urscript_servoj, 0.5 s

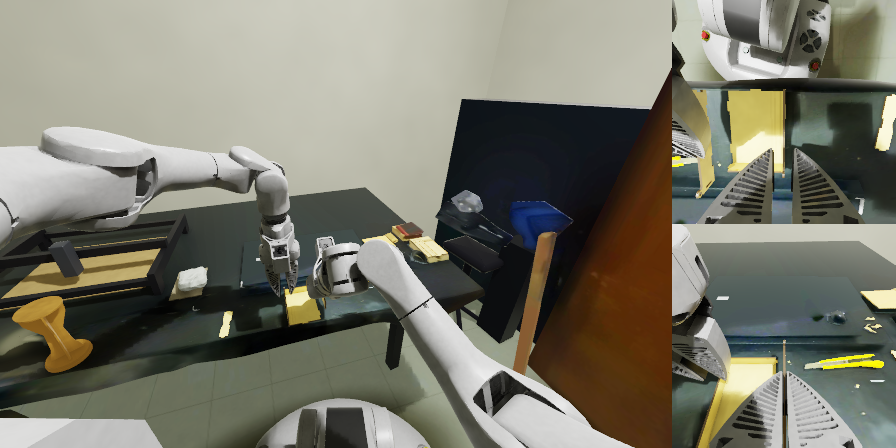R joints -62 0 -32 -101 57 -66 -57, 368 65 62, 69 17 -70, 24 -97 0, 2. L joints -6 26 110 -53 12 -45 -62, 362 168 55, 9 1 -100, -25 97 -1, 24. Base. Camera -242 24 578, 89 0 -46, 0 -100 0
servoj([-1.0786, -0.0016, -0.5653, -1.7685, 0.9862, -1.1546, -1.0011]) # right
rq_move(251) # right
servoj([-0.1126, 0.4512, 1.9126, -0.9329, 0.2012, -0.7868, -1.0788]) # left
rq_move(204) # left
set_base([0.000, 0.000, 0.0000])

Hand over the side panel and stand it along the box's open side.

servoj([-1.0881, 0.0070, -0.5624, -1.7752, 0.9780, -1.1636, -0.9986]) # right
rq_move(255) # right
servoj([-0.1041, 0.4184, 1.9152, -0.8934, 0.2012, -0.8037, -1.0816]) # left
rq_move(206) # left
set_base([0.000, 0.000, 0.0002])
